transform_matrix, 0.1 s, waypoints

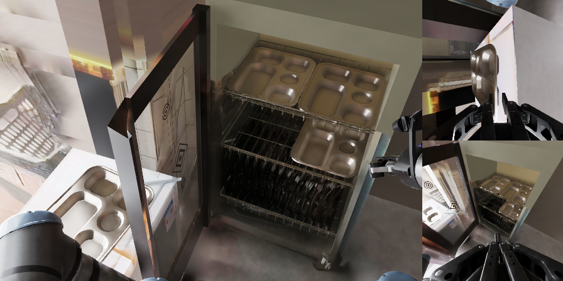R 107 -186 568, 74 -8 -67, -8 -100 3, 0. L 311 576 195, 62 -63 -46, -33 33 -89, 22. Camera -353 298 1179, 69 -20 -69, -28 -96 0
right matrix: 0.671 -0.084 0.736 0.107 -0.032 -0.996 -0.083 -0.186 0.740 0.032 -0.671 0.568; gripper: 0.000
left matrix: -0.710 -0.327 0.623 0.311 -0.704 0.328 -0.630 0.576 0.002 -0.887 -0.463 0.195; gripper: 0.022

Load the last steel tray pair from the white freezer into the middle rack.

right matrix: 0.679 -0.079 0.730 0.108 -0.024 -0.996 -0.086 -0.186 0.734 0.041 -0.678 0.568
left matrix: -0.710 -0.328 0.624 0.326 -0.705 0.329 -0.629 0.562 0.001 -0.886 -0.464 0.181
